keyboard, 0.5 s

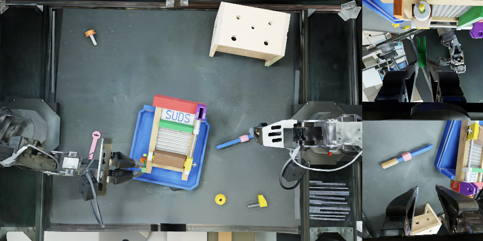R 224 701 7, -38 92 1, -92 -38 -7, 32. L -96 698 -97, 97 22 -12, 20 -35 92, 13. Camera 859, 2 100 5, 100 -2 0

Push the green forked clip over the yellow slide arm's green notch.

R> x1 L> f16 w5 i1 x13
